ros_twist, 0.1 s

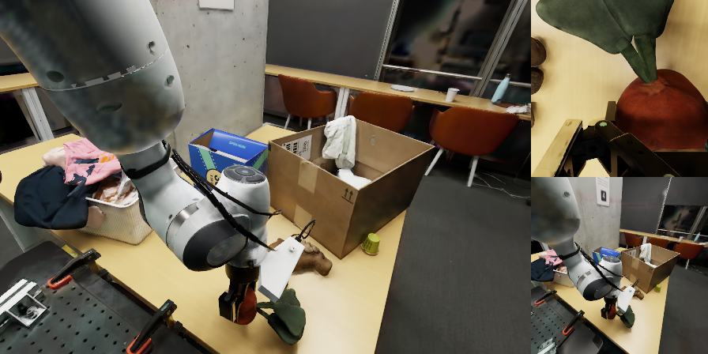R 479 -217 70, -1 -1 -100, -99 -12 1, 75. Camera 186 -432 635, 73 44 -53, 54 -84 5

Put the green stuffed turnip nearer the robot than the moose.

twist: {linear: {x: 0.000, y: 0.001, z: -0.057}, angular: {x: 0.00, y: 0.00, z: 0.00}}
gripper: {position: 0.035}
